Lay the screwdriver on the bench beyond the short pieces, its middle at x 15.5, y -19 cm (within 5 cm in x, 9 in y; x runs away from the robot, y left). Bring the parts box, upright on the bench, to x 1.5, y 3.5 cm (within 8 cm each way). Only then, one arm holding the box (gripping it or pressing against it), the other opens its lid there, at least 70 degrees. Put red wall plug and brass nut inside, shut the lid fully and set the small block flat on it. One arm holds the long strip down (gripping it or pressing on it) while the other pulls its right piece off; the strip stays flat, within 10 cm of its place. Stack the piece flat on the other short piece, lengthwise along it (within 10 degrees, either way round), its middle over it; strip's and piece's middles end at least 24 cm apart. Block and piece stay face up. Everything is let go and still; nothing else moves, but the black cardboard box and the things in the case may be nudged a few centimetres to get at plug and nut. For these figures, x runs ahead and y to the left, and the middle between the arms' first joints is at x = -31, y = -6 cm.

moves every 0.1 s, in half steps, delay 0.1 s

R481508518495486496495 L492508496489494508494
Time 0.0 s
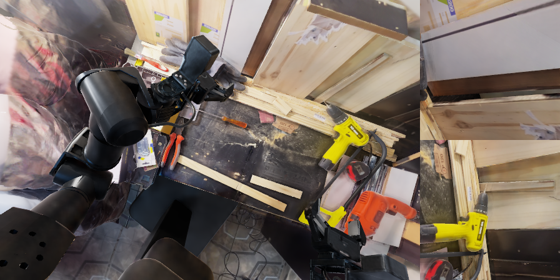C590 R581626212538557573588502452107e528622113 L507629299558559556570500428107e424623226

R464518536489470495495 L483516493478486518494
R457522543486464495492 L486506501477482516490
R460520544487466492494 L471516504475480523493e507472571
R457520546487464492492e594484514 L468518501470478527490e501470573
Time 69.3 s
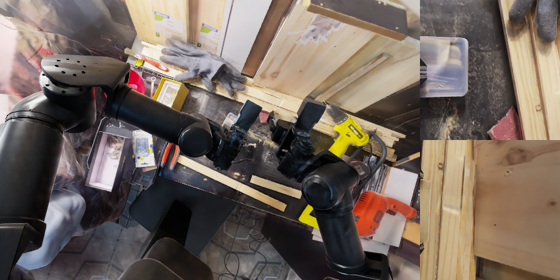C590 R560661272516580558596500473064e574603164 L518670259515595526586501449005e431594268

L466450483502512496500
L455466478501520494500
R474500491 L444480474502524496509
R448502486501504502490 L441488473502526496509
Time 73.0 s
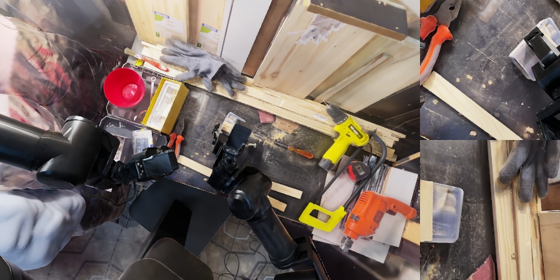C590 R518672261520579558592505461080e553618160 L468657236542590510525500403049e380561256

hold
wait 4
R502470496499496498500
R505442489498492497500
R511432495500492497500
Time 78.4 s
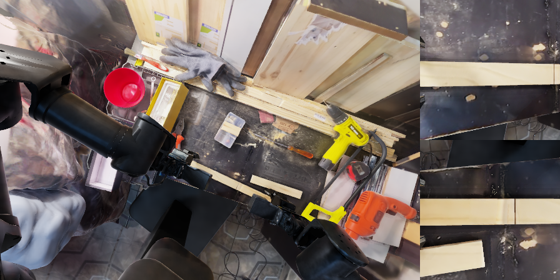C590 R550677198484598507542501591051e598573145 L485676229534593484458500409049e407582268

R497510500 L498512497
R500506500 L498508497
L499502496
L499500496499500498467
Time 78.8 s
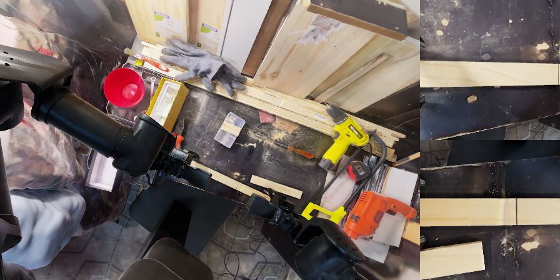C590 R550678198484598507542501591051e598574145 L485678229534593484458500409049e407582268

L500500497499500498467
L498502497500500500478
L500500497500500500489
L500500497500500500489
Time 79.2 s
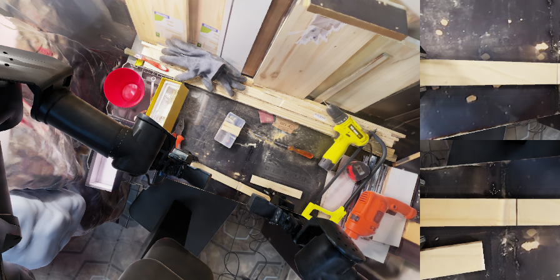C590 R550678198484598507542501591051e598574145 L485678228534593484458500409028e407582268

L499500498500500500489
hold
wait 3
R500500500500500500465
R500500500500500500465
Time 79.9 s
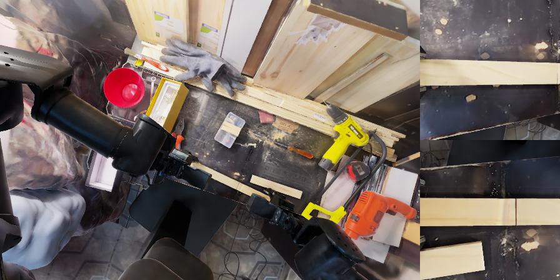C590 R550678198483598507542501591045e598574145 L485678228534593484458500409028e407582268

R500500500500500500478
R499500498500500500489
R499500498500500500489
R499500498500500500489
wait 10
R506500498
R511500495
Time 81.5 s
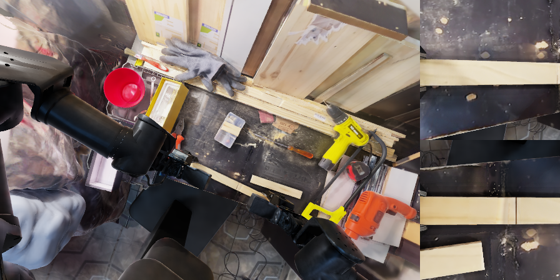C590 R550678198484598507542501591028e598574145 L485678228534593484458500409029e407582268

R517494493
R520488490
R521462505500498500490
R524440517 L498500501
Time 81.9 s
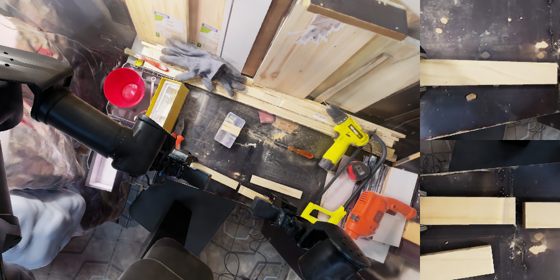C590 R552677196483598505542502591028e599572143 L485678228534593484458500409029e406582268

R539454541503492498490
R550478555503486498490
R554500557503486498490
R551510554503488498490
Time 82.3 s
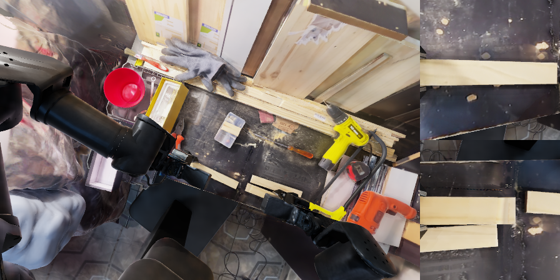C590 R558670203482598504534502594028e600566143 L485678228534593484458500409029e406582268

R532524531500494497490
R515534514
R501528504e494524502 L500500500500500500522
R501514502e496518495 L500500500500500500522
